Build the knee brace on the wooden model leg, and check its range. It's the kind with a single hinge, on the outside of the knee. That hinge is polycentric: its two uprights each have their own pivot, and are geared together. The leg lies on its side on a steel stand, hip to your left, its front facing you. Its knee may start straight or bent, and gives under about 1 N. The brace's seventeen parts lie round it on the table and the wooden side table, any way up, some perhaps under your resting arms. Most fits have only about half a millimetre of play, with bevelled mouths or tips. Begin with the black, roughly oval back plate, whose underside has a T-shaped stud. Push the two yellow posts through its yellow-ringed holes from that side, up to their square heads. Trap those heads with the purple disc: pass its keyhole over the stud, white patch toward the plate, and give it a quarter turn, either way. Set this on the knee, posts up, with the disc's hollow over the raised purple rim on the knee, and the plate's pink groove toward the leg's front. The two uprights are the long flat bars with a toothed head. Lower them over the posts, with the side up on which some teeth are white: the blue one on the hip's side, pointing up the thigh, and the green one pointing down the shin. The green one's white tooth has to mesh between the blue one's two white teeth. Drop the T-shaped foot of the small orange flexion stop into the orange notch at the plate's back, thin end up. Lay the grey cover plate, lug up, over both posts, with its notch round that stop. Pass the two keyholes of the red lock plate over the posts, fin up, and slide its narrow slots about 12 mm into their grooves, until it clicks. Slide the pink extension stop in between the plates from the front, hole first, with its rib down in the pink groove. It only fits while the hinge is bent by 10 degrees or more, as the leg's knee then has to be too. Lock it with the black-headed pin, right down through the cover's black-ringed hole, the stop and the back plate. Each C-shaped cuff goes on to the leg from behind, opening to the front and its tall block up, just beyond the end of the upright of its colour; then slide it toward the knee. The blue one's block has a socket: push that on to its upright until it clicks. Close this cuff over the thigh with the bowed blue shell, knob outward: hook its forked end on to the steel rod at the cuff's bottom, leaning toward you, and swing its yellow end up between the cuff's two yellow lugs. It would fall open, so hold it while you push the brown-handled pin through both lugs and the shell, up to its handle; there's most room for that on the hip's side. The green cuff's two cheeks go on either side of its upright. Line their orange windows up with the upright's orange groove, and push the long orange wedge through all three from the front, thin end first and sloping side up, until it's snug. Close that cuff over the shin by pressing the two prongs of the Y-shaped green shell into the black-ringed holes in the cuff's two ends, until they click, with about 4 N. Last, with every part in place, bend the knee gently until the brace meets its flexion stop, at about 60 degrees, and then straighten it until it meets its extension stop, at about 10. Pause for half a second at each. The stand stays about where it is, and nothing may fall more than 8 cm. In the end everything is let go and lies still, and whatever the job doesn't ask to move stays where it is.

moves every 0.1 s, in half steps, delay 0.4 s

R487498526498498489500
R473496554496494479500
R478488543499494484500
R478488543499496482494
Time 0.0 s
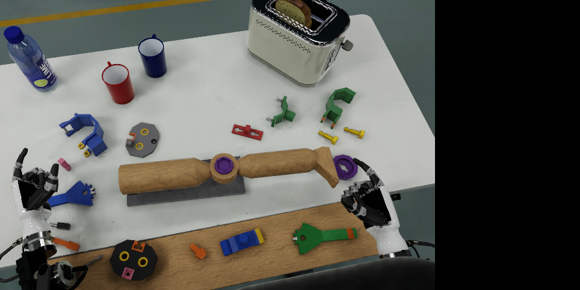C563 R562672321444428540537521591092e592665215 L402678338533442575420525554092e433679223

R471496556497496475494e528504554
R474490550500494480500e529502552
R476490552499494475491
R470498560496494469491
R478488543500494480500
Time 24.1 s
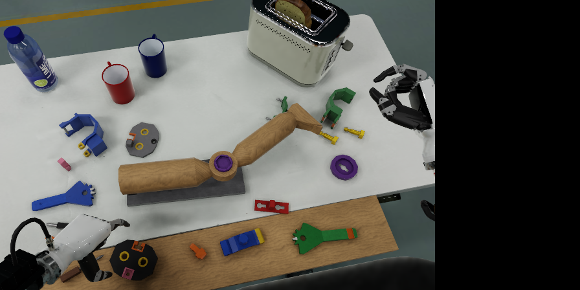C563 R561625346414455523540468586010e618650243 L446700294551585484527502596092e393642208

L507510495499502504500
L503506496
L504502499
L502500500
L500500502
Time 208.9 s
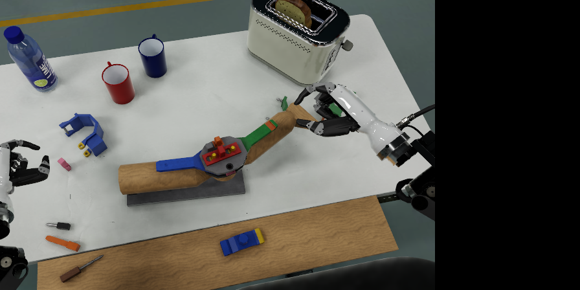C563 R536644345400498499500468595027e621639259 L405674340555545570427486567021e391640226

R545470500504514521500 L486556522477492512500
R537480499503512517500 L492546521482494509500
R533482498503510517500 L496544520487494506500
R535474500503510519500 L496546520491496504500
R531478500501510516500 L499546516491498504500
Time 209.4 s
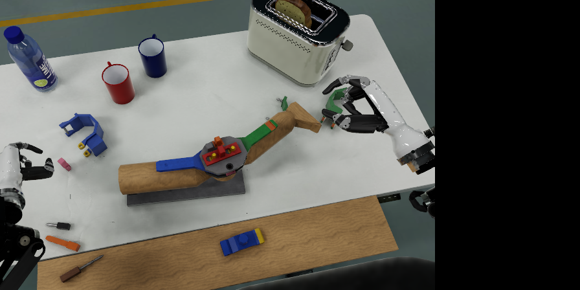C563 R547635345403479510518465592027e623641252 L400689345544563564422492562021e395644236

R521486498502506513500 L500532510493498503500e511500527
R519490497502504511500 L501512506e503490517
R520488500502506511500 L499496506
R518490501500506508500 L498496502
R512492500501504506500
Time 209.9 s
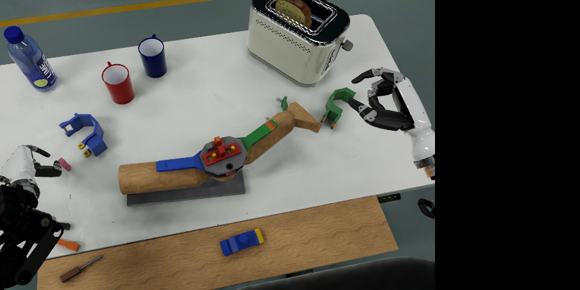C563 R555629345408465518530466589027e623642247 L399701349539571559420495560021e399647243

R510494500501504504500
R508492500501502506500
R508492500501502506500
R508494500 Le497484507
R508494500501502504500 Le496482509
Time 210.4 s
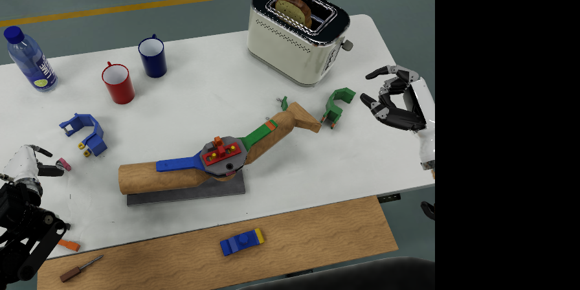C563 R559626345411459522536467587027e622643245 L399700349539571559420494560021e399646245

R502496498 L499494504
hold
hold
hold
hold
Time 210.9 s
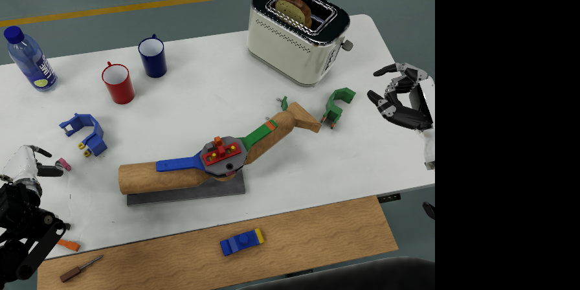C563 R561624345414455523539468586027e622644244 L399700349539571559420494560022e399644246

hold
hold
hold
hold
L500504502
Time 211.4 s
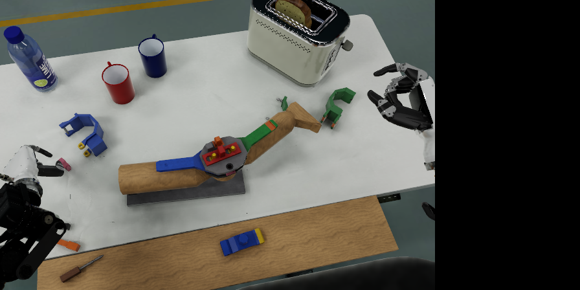C563 R561624345414455523539468586027e622644244 L399700349539571559420494560022e399644246

L502510502
L506516503
L506518503
L504518503
L506516503
L506512501
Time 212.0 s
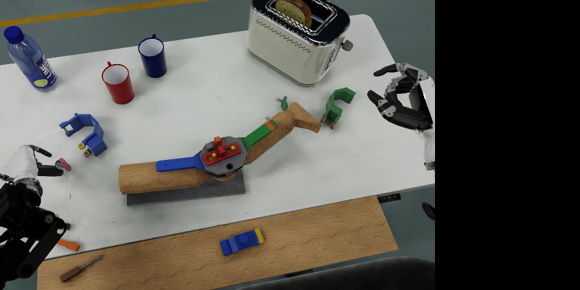C563 R561624345414455523539468586027e622644244 L399702350539571559420494560022e399644246

L504514501
L504516503
L506518501e506498511
L506518501e504498511
L505512505
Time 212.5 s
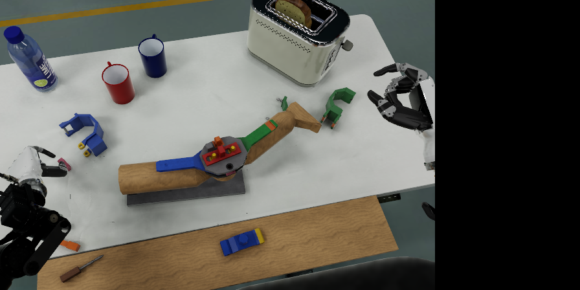C563 R561624345414455523539468586027e622644244 L399704351539571559420494560022e401646248

L505512505
L506506503500502500475
L504504501500502500475
L502502498500500500491
L502504498500500500491
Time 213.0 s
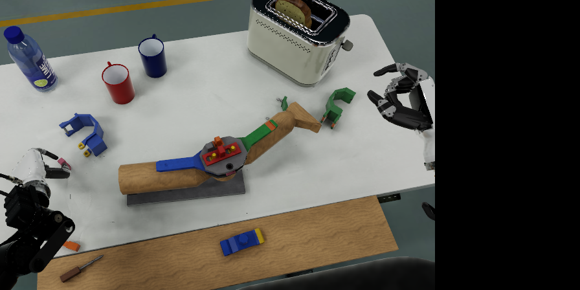C563 R561624345414455523539468586027e622644244 L400708351539571559420494560022e402647249

L502504498500500500490
L502504498
hold
hold
hold
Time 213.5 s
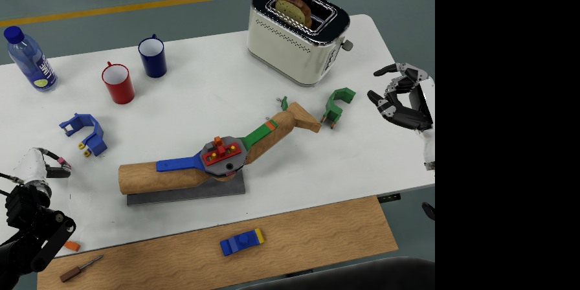C563 R561624345414455523539468586027e622644244 L400708351539571559420493560012e401646249

R475516493499496494500 L505472493498504498490
R452530487496490487500 L509444485498506498490
R461520489498492491500 L497444493
R459520488498490489500 L520456494503512494490
R448530486496488487500 L545458490502520488490
R448528486498488487500 L545456490502520490490
R448526486498490487505 L545458488502520490490
R444530485496488487505 L549454487502520488490e482464486
R445524488496488487500 L547454489504520491490e486464489
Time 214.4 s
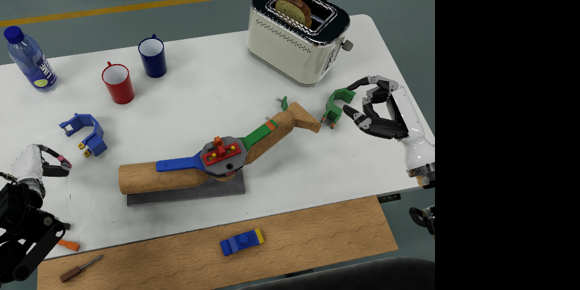C563 R549632341407466516528467590027e621644246 L407697348548568555427498568012e397640245

R445526488496490487500 L549452491505520493490
R444526485498488487500 L551454489506520491490
R446526486498488487500 L549454489506520489490
R445526488498488487505 L549456489506518491490
R441526487496488487505 L553456488508518491490
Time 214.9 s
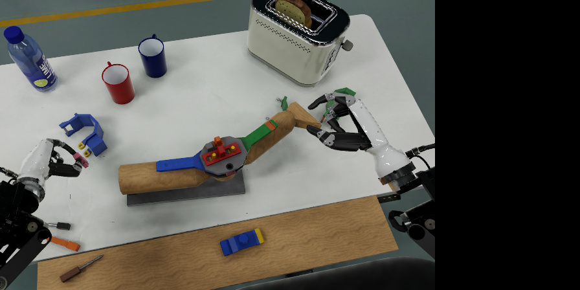C563 R535641337403478507514468594029e620646252 L421688345564562545440503580012e393634241

R445526490496490487500 L553458488508518489490
R445524488498488487500 L551460487508518489490
R443528487498488487500 L556462486510518492490
R445526488498490487500e470522527 L553464488510516492490
R445518490498492489500 L553464488510514492490
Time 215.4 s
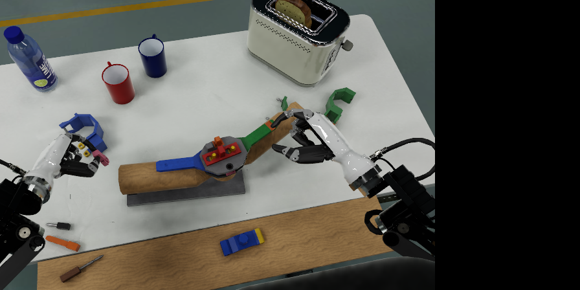C563 R520650333400491497499470595031e615649258 L435677341577553536456503590012e391631238

R445516490497492493500 L556464486510514490490
R447510492499494496500 L558466486510514490490
R470504496 L559468487512512492490
R490498500 L562468485514512492490
L560470485512512490490
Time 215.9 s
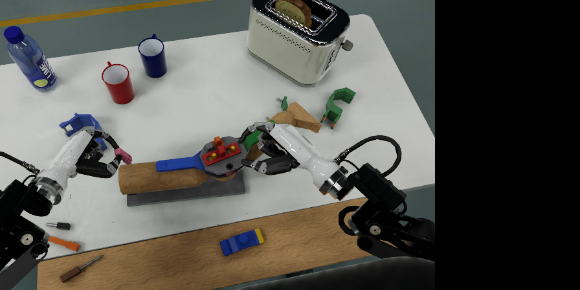C563 R506657329401502487488473595031e609653265 L450668337586544528470498595012e391631238

L560470485512510490490
L564470486514508492490
L564472484513508494490
L564476484513506494490
L560476485513504494490
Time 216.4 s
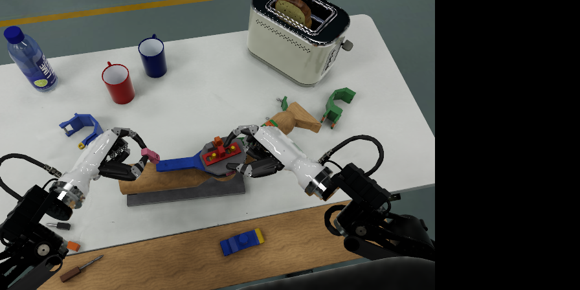C563 R502657329401502486486473595031e606655267 L466660334591534523479490597012e393634240

L554480486509504494490
L540484491507504495490
L532486494507502497490e515528507
L525488495507500497490e514530503
L522492492505502497490
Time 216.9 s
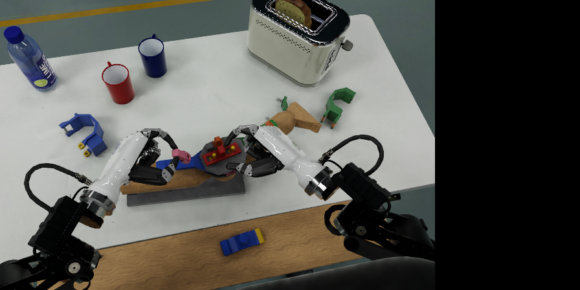C563 R502657329401502486486473595031e606655268 L481654330594527522483480597012e396639245

L517492495505500497490
L515492497
L513494496502502498490
L513492498e509520498
L511494498504500499490e511524498
